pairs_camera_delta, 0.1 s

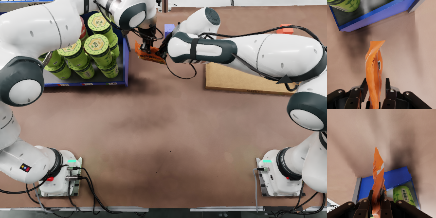R -24 -269 962, -53 11 84, -33 89 -32, 15. L -66 -287 970, 2 34 94, 32 -89 32, 33. Camera 1034, -1 -35 -94

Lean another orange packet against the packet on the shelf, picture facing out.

R: position x=+0 y=-1 z=+0 rotation rx=+0.0 ry=+0.0 rz=+0.1 grip=-15 | L: position x=+0 y=+0 z=+0 grip=-33
